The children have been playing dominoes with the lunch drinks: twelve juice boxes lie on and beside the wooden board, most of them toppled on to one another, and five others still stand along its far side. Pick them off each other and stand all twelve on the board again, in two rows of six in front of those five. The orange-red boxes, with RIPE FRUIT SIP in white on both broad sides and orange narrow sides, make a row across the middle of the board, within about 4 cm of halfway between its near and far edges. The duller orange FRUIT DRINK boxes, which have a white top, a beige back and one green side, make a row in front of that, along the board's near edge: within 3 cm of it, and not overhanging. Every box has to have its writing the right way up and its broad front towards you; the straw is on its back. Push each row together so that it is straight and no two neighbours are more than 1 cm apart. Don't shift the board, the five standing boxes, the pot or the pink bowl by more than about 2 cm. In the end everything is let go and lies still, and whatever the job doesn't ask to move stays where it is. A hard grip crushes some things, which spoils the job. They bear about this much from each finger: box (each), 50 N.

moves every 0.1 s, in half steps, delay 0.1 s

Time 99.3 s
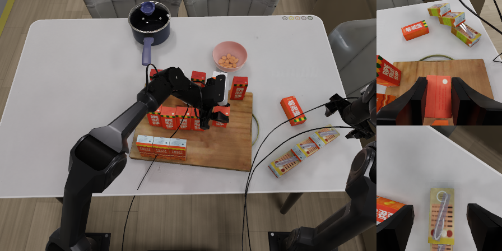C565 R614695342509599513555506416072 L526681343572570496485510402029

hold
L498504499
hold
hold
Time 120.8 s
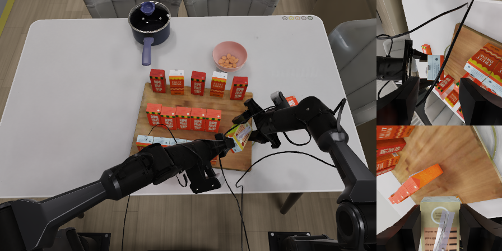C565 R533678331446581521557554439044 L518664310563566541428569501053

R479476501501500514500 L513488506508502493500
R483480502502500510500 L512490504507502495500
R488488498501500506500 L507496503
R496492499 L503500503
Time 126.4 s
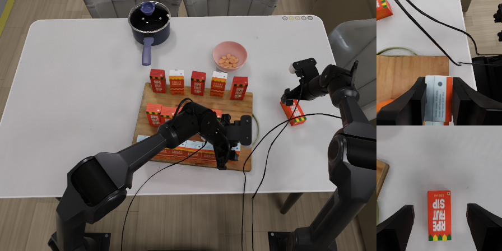C565 R585697367494593535596496527071 L531687315549587497487504401029

hold
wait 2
R500516503497500500500 L493508502499498502500
R499532507493500502500 L486514504497496503500
R496560512489498504500 L483524505495496506500
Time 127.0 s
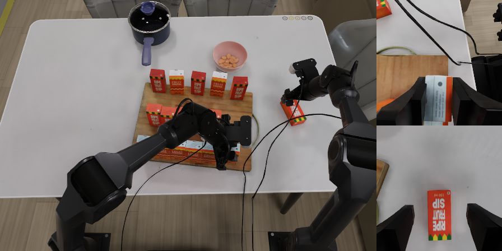C565 R585698367494594535596496527071 L530687314548588496487503401029

R492582516485496503500 L482532509495496506500
R490576515487496503494 L489532507495498506500
R489560514490496502494 L493534505497500507500
R490532510494498501489 L497530503498500506500
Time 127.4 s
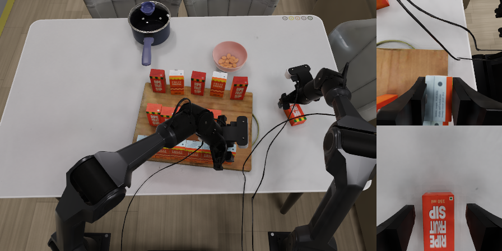C565 R586709369493596528596499527068 L528690315547588496488501401029

R491514508497496500489 L497526503
R489504507499498502489 L497518503499500504526
R491502505499498502489 L495512503500500503525
R490502502499498502489 L493488505503498497514
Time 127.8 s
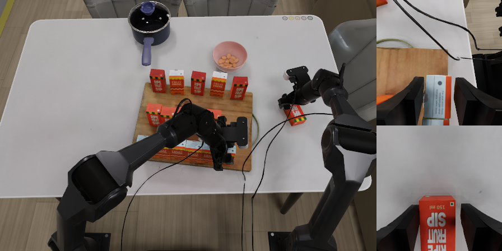C565 R586712369493596527596500527051 L528691315546589495488501401046

R489504501499498502489 L491462508506496492500
R490498502499498502489 L520438526502478476500
R493492502502498501494 L549428545496462461500
R495466503507500501494 L577428573480438445500
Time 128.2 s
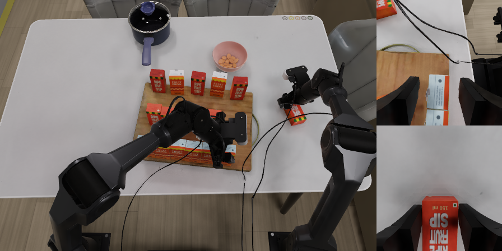C565 R585712370493596527596500527046 L529683316553585499493503400053

R495440503513502500494 L595424595469422434500
R486430501515520510505 L589434619460412429500
R480430499516538521500 L576450631451410430500
R474444494510568539500 L553474641448410434500
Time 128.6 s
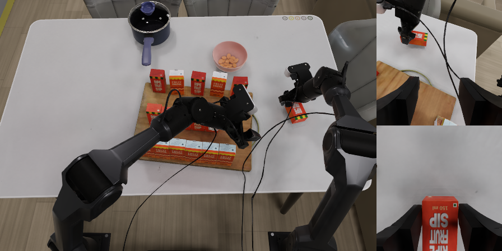C565 R585706370492595531597500523046 L543671330577563514531483407053

R469456490505588551500 L534488646446410436500
R469462485500602560500 L514502625454424449500
R471464482498608563500 L501510607463440460500
R475464480495610566500 L497506567480464476500
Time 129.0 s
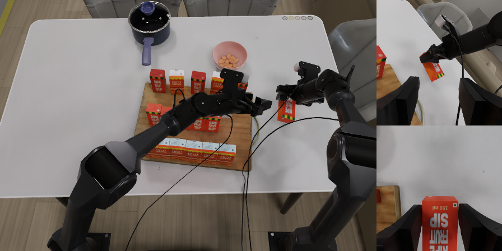C565 R578700368485592536594524478046 L549670350581545537558445439053

R475464480491610568500 L498498540492480488500
R475466480489608568500 L500492518499492494500
R475468480487606570500 L501488511
R478470480483604571500 L501492508
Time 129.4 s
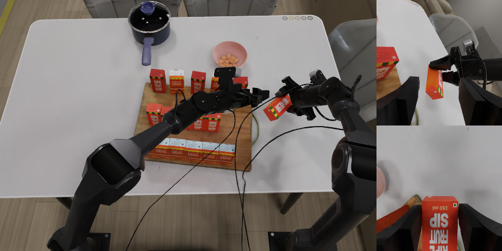C565 R574696364477588541552546429046 L549672356580542543560436452053

R479470478482604573500 L501492508506498502500
R482472478480602572500 L501494506
R482474478478602572500 L501496506
R487480481481584562500
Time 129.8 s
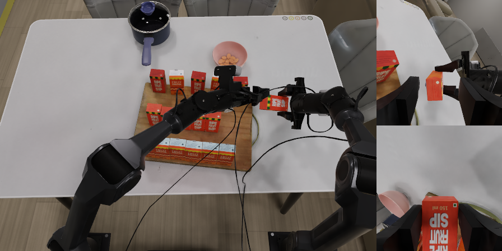C565 R571692360470584546488544411047 L549671357579541544560437451053

R489484486484568551500
R490490490489538532500 L502504494502504501500
R489496491492518519500 L506504487502508504500
R492500494497506510500 L506504487502508504500
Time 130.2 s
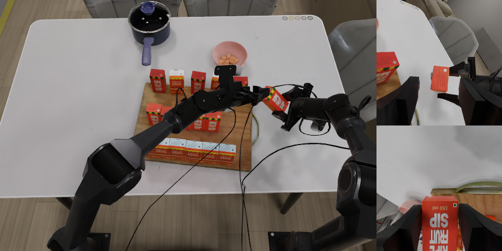C565 R569690357468581549451530418047 L549671357579542545561438450053

R492500494497502507500 L504504488
R494500495497502507500 L503504490
R493498497498502509500 L503502490
R494498498499502507500 L502502491
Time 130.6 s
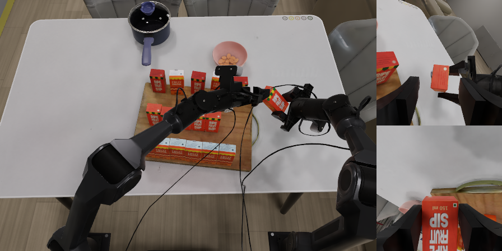C565 R569690357467581549450529419047 L549671357579542544561439449053

R494498498499502507500 L505502491
R497500497 L503502493
L502502494
hold
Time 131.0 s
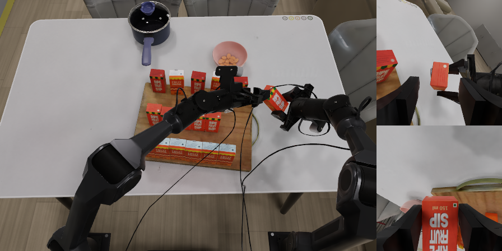C565 R569690357467580550447528420047 L549671356580542543560439449053

hold
hold
hold
hold
